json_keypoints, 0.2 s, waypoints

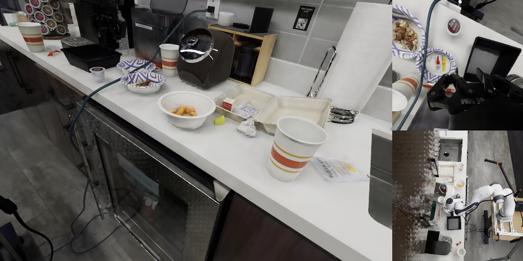R 637 87 100, -3 6 -100, -35 94 7, 58. Camera 207 -687 304, 66 48 -58, 64 -76 10
{"arm": {"points": [640.6, 80.0, 219.3, 650.5, 50.7, 96.9, 623.5, 123.8, 102.2]}}

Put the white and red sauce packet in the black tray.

{"arm": {"points": [664.1, 16.8, 200.8, 675.3, -19.7, 80.6, 653.0, 55.1, 81.1]}}
